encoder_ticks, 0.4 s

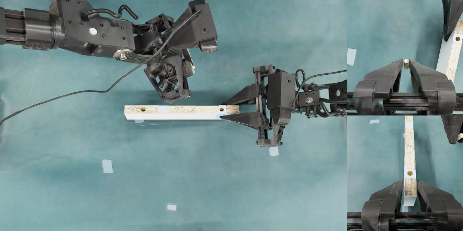R joints -1 13 68 -1 -57 2, 3 -102 56, -1 91 -41, 100 1 -1, 16. L joints 9 17 18 -1 24 -3, 80 -27 89, 8 -52 -85, -98 -21 3, 6. Camera -170 3 809, 21 0 -98, 0 -100 0
2034,2196,2822,2034,1401,2068,16,2152,2246,2249,2041,2318,2019,6

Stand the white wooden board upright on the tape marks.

2034,2221,2830,2033,1377,2068,0,2092,2254,2319,2054,2033,2018,0
